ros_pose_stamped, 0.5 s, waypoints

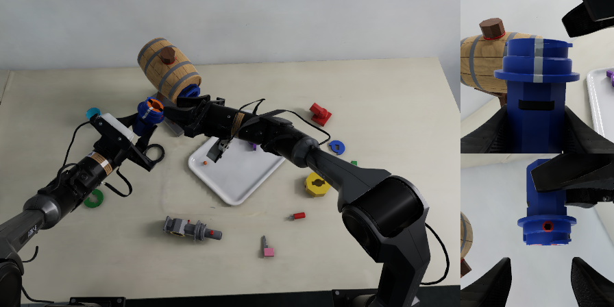R 403 102 262, 37 92 -10, -77 37 53, 52. L 398 181 211, 82 -50 -28, -57 -75 -33, 41. Camera 2 -4 857, 44 -1 -90, -3 -100 0
right_pose: {position: {x: 0.4034, y: 0.1016, z: 0.2616}, orientation: {x: -0.229, y: 0.704, z: 0.515, w: 0.433}}
right_gripper: {position: 0.0519}
left_pose: {position: {x: 0.3975, y: 0.1811, z: 0.2110}, orientation: {x: 0.721, y: -0.349, z: 0.596, w: 0.058}}
left_gripper: {position: 0.0408}

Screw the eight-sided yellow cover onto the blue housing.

right_pose: {position: {x: 0.3989, y: 0.0956, z: 0.2694}, orientation: {x: -0.232, y: 0.693, z: 0.522, w: 0.439}}
right_gripper: {position: 0.0524}
left_pose: {position: {x: 0.3973, y: 0.1812, z: 0.2102}, orientation: {x: 0.721, y: -0.350, z: 0.595, w: 0.057}}
left_gripper: {position: 0.0280}
